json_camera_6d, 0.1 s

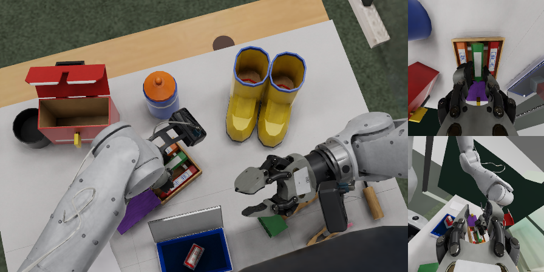R 62 100 798, -90 34 -27, -27 -92 -28, 36. L -83 73 1030, 14 15 98, 64 74 -20, 21. Camera 1048, 0 -27 -96
{"right": {"position": [0.062, 0.100, 0.798], "rotation": [0.344, 0.183, -0.921, -0.268, -0.921, -0.283], "gripper": 0.036}, "left": {"position": [-0.083, 0.073, 1.030], "rotation": [0.757, -0.653, -0.012, 0.638, 0.743, -0.204], "gripper": 0.021}}

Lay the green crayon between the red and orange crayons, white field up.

{"right": {"position": [0.063, 0.100, 0.798], "rotation": [0.344, 0.184, -0.921, -0.268, -0.921, -0.284], "gripper": 0.037}, "left": {"position": [-0.079, 0.072, 1.036], "rotation": [0.758, -0.652, -0.013, 0.636, 0.744, -0.203], "gripper": 0.000}}
